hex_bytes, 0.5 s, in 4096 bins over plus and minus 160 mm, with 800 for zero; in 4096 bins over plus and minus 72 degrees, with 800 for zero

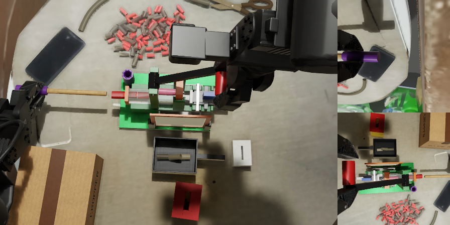R 88 727 206, -20 98 1, 4 0 100, 52. L -283 926 242, 10 76 64, 4 -65 76, 18. Camera 1005, 0 98 21, 100 0 0

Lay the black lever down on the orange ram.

647802AA97FB7807FA9EE800800800800800800FFF
